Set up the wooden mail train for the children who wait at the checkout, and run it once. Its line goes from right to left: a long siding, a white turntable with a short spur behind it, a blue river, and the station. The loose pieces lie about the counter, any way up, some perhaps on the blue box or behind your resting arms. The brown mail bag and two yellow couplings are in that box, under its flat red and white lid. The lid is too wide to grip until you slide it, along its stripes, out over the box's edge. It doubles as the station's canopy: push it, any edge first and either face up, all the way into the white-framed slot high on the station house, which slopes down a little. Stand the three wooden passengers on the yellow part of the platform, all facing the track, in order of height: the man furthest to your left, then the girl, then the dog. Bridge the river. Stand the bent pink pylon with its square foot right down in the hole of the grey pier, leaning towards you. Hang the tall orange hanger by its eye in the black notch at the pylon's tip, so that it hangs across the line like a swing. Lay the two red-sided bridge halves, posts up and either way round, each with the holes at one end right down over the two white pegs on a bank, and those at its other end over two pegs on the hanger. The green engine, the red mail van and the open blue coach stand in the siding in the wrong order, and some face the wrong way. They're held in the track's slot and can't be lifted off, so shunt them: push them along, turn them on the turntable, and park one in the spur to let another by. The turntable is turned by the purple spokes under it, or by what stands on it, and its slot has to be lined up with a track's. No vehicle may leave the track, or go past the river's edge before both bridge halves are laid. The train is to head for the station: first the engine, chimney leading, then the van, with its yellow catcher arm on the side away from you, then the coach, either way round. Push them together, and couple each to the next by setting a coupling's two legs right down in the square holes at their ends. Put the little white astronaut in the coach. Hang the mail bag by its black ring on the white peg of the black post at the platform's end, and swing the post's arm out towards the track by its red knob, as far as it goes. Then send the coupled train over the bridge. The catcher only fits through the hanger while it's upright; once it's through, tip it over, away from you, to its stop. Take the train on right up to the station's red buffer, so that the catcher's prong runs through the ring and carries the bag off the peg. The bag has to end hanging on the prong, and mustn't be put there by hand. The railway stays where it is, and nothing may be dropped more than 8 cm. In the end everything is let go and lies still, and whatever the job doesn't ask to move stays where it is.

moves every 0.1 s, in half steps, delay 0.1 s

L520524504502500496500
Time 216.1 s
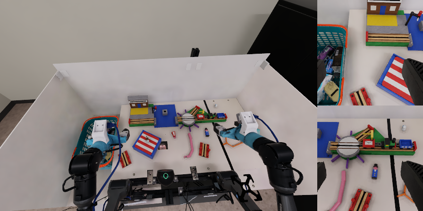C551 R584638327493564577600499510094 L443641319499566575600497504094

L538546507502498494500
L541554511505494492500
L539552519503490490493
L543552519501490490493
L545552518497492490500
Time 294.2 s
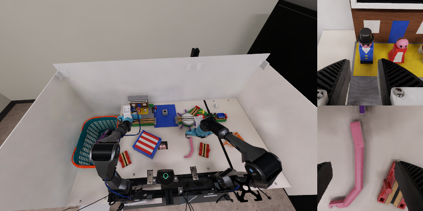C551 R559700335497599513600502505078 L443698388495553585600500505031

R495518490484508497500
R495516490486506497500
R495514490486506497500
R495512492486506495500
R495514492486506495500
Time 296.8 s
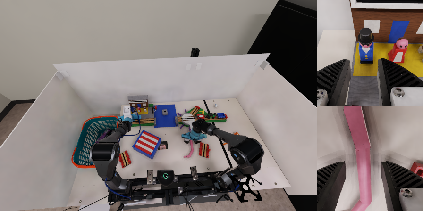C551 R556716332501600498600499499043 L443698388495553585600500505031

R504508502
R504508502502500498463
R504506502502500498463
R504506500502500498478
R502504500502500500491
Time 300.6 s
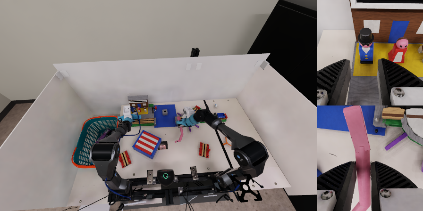C551 R534693356464590524592531523017 L443698388495553585600500505031

R454472555520492522490
R471482540513496513490 L521498488495514508500
R486494523508500507490 L542498475491526515500
R493500515 L559498465486536523500
R495502512 L567498461486540527500
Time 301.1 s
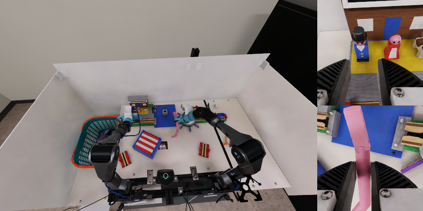C551 R529689361455584529588537530017 L447697385501556583600507495031

R495502512 L567500461486540529500
R497502512 L565500461488538529500
R497502510 L563500461488538529500
R498502506 L561500461488538531500
L557500462490538531500
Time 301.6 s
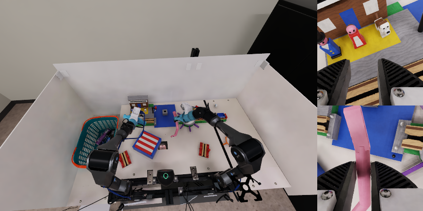C551 R528689363454584530588538529017 L460696378510563577591525468031

L555500462489538533500
L555498464491538535500
L555498464491536535500
L557492468495534534505
L554486472499534536505
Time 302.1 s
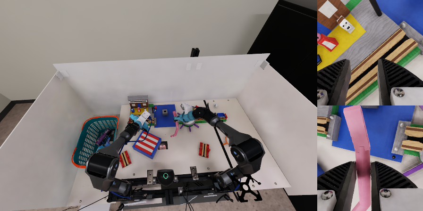C551 R528689363454584530588538529017 L470697371513570570573540446032

L552486474501534536500
L550486476501532536500
L550486476503532536500
L550486476505530537500
L548486476507530537500
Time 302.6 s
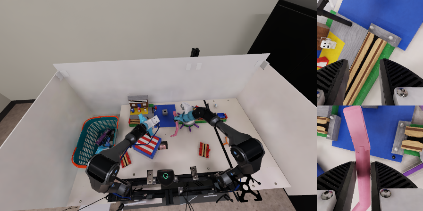C551 R528689363454584530588538529017 L481696364512574567542557429035

L548486476507530537500
L546486476509528537500
L546486476511528537500
L544486477513528537500
L544490477513528537500
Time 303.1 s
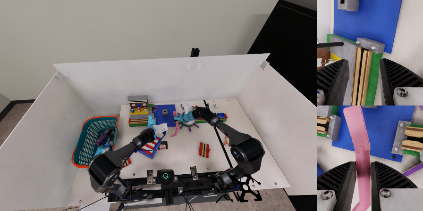C551 R528689363454584530588538529017 L490694358509572568512567427035

L542492477515528537500
L542496477515526537500
L540500477517526539500
L536502475517524539500
L534502477517524541505
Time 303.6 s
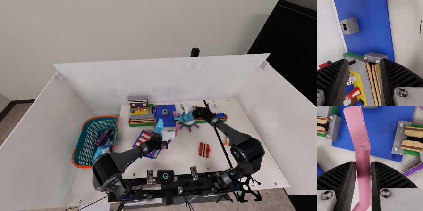C551 R528689363454584530588538529017 L502692353509565575476575438035

L534500479517524541505
L534498481517524541500
L535496483519524544500
L537494485519524544500
L539490487519526544500
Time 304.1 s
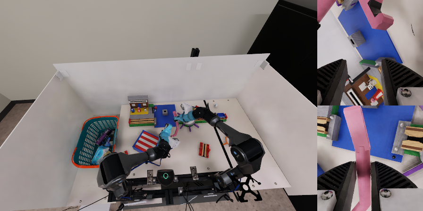C551 R528689363454584530588538529017 L510692348507559580446570453040

L539486491517524543500
L539486493515524543500
L539486493514522545506
L539486493512522547506
L539486495512520549505
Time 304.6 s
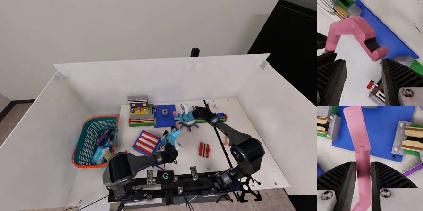C551 R528689363454584530588538529017 L517691346507555584423556469043

L537486495510520549500
L533490495507516545500
L527492494505514541500
L523494494505510535500
L512496495504504524500
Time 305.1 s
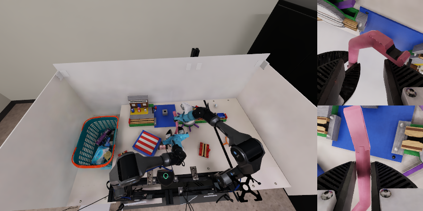C551 R528689363454584530588538529017 L525689345504552586406531486046

L508496497502502520500
L508496497502502520500
L512494495502504522500
L515496493502506522500
L514496495502506522500
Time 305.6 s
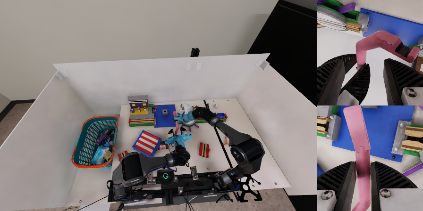C551 R528689363454584530588538529017 L528688344502551586403520490046

L506498496503502516500
L502498496503500510500
L498498498502498506500
hold
hold
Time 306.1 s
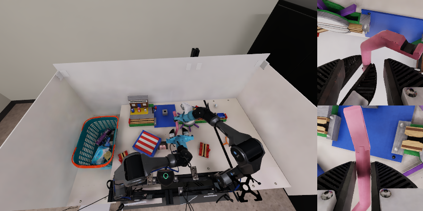C551 R528689363454584530588538529017 L530688344501551586401515493046

L499508514503494510500
L500518528503494516500
L499522534501494518500
L496516528501494514500
L492510527501496508500
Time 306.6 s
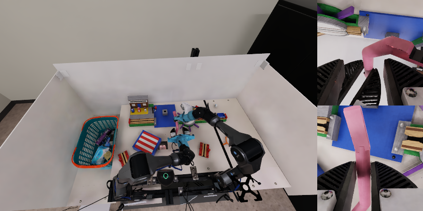C551 R528689363454584530588538529017 L531691347496550587401508491046

L492508525
L494508524
L498506524
L503504518
L505504516
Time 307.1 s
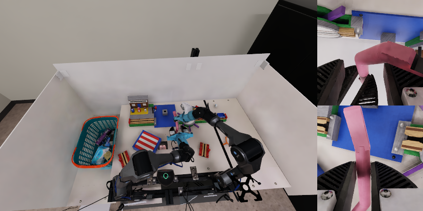C551 R528689363454584530588538529017 L529693351493550586401505488046

L505506518
L504506520
L505504516
L503500510
L504498506
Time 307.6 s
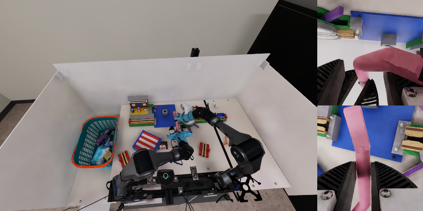C551 R528689363454584530588538529017 L529694353493550586401505489046

L504498506
L506498506500502500460
L506498506500500500460
L504500504500500500474
L500500502500500500490
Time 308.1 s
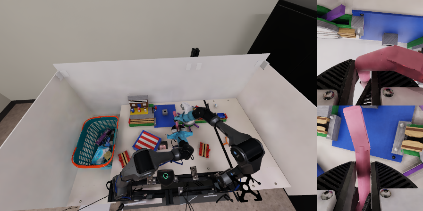C551 R528689363454584530588537530017 L530694354493550586401505489017

L500500502500500500490
L500500502500500500491
hold
hold
hold
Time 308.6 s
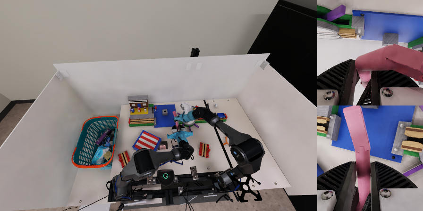C551 R528689363454584530588537530017 L530694354493550586401505490017

hold
R500500498498500500527
R500500498498500500527
R500500500500500500519
hold
hold
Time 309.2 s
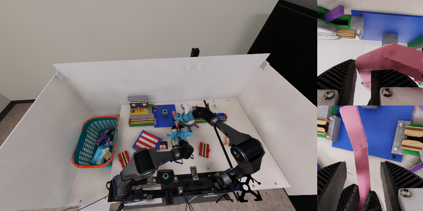C551 R528689363454584531588538528042 L529694355493550586401505489017

hold
hold
R511482493
R521462486
R536434475
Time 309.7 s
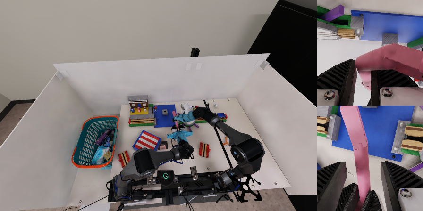C551 R529689362454584530588538529042 L529694355493550586401505489017

R549412468
R538434475
R521466486
R510492495
R506500496
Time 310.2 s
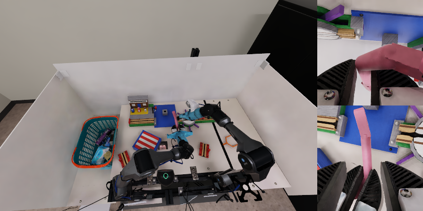C551 R534677358453583530587538529042 L529694355493550586401505489017

R506498498
R506498498
R506498498
R504498498
hold
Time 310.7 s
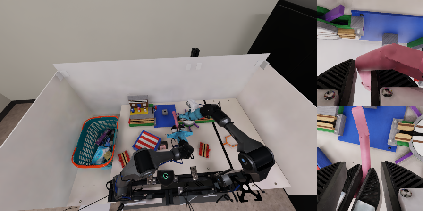C551 R535677358454584530588538529042 L530694354493550586401505489017

hold
hold
hold
R484488501515498493512
R468476501529498488513
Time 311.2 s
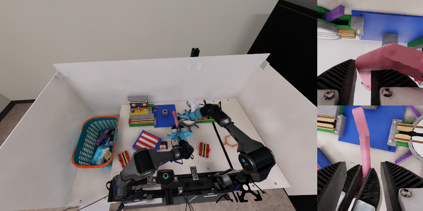C551 R535676358455583531588537530047 L530694354493550586401505489017

R456466505539498483519
R453462508545498484513
R455462512545500484518
R455462512545500484513
R453460512547500484519
